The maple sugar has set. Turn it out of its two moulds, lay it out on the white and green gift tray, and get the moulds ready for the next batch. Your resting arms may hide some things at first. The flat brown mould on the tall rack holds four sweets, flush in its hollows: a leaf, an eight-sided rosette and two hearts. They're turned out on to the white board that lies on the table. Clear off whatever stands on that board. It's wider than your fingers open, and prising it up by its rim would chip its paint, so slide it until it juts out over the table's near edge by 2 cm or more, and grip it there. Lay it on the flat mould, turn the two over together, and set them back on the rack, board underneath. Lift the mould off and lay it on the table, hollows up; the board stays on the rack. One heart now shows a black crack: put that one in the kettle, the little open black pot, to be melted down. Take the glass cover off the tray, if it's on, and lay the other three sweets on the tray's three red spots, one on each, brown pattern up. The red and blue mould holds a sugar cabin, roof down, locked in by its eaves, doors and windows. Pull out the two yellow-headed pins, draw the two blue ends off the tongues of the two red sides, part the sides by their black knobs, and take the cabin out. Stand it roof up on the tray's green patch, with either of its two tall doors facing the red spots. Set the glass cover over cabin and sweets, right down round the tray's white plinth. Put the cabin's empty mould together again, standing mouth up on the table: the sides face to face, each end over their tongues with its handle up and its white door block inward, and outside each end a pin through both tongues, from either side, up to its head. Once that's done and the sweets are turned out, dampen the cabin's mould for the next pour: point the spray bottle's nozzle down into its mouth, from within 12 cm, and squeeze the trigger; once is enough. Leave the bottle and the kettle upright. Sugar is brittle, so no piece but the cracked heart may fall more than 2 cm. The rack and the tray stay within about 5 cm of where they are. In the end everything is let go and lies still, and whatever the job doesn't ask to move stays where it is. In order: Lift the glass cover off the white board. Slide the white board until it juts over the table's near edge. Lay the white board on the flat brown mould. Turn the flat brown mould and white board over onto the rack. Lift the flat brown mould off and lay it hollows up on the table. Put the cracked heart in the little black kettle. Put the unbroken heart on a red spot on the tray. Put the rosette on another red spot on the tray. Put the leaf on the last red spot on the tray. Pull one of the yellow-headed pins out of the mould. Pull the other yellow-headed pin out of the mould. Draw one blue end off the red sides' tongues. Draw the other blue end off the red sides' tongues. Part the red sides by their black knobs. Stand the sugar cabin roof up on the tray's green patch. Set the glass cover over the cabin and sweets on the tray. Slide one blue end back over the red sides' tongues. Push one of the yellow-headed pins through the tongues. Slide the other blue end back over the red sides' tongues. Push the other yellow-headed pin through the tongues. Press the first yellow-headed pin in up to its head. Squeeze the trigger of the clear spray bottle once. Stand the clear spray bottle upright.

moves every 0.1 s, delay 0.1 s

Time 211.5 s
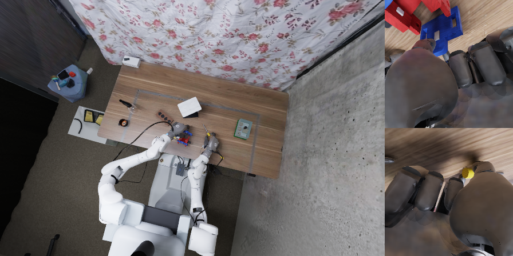C579 R533826300482580557407506463017e509776162 L490810303528595491522503598013e378759232

R500500500500500500490 L500499500500500500494
R500500500500500500490 L500499500500500500494
R500500500500500500490 L500500500500500500494
L497499498500498500494
L495499496500497500494
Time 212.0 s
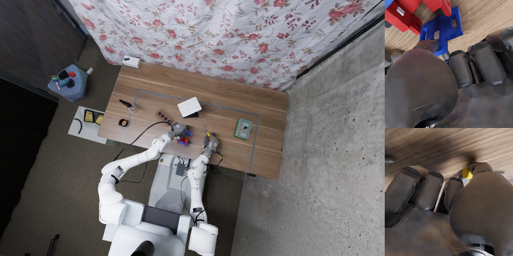C579 R533826300482580557407506463013e509776162 L490810303528595491521503598009e378760232

L495499494500497500494
L496501496
L498501498
hold
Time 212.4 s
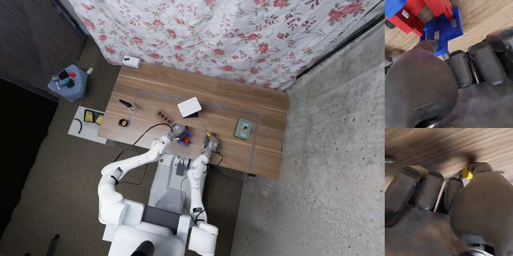C579 R533826300482580557407506463013e509776162 L489809301529595492518503598009e378760230

hold
hold
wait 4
L500501498500499500494
L500501497499499500494
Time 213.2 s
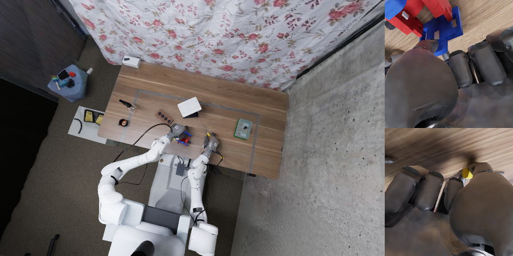C579 R533826300482580557407506463013e509776162 L488809302529596492518503598009e378760230

L501501496
L502500497
L500499496
L499500494
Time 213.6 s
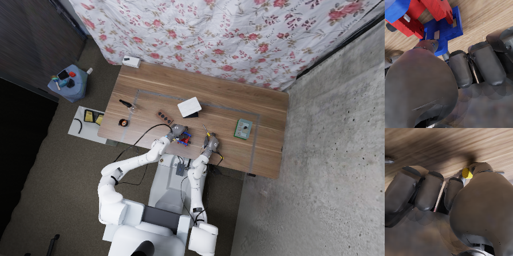C579 R533826300482580557407506463013e509776162 L488810300529595492517503598009e378760230

L497500492
L496500492
L496500491
L496500492
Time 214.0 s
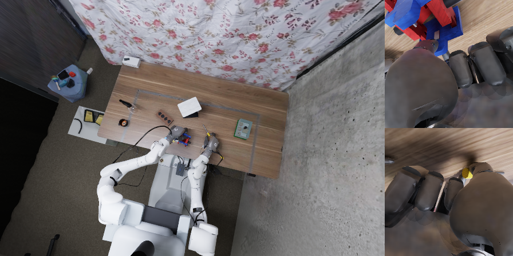C579 R533826300482580557407506463013e509776162 L487810297529595491517504598009e376760228

L497500493
L498500495
L498500495
L497500494
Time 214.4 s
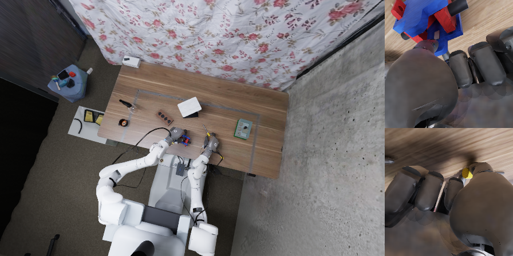C579 R533826300482580557407506463013e509776162 L486810295529595491517504598009e375760226

L497500494
L498500497
hold
hold
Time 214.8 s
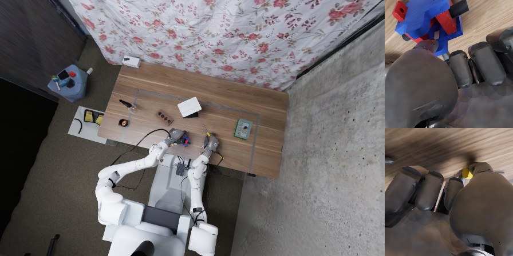C579 R533826300482580557407506463013e509776162 L485810293529595491517504598009e373760225

hold
L500499501500499500516
L501499501500499500516
L502499499500500500511
L502500499
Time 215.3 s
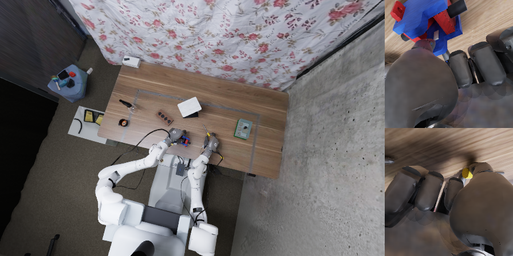C579 R533826300482580557407506463013e509776162 L485810293529595492516504599018e373760225

hold
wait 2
R500493500 L500486500
R500486500 L499471500
R499481500499499501490 L493467506502498498500
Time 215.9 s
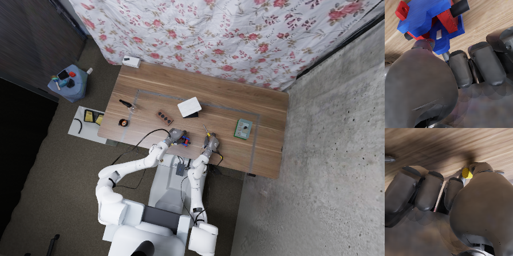C579 R533824300482580557407505463013e509776161 L485807292528595490517505598019e373760226

R497481499499498502490 L485472510504495496500
R497483498498496503490 L472487511504492494508
R497488496497495504490 L465498509503490492508
R499492496498496503490 L467505505502491495500
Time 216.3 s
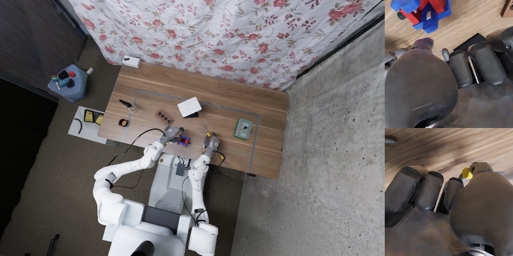C579 R532819299476581553409500459013e512776161 L479796297536593498509498600024e368758223

R499494496498496503490 L467507503502492495506
R498497495496495504490 L465504506502491493506
R500498495496496503490 L464505507502490494500
R501496496497496503490 L464506506502490493507
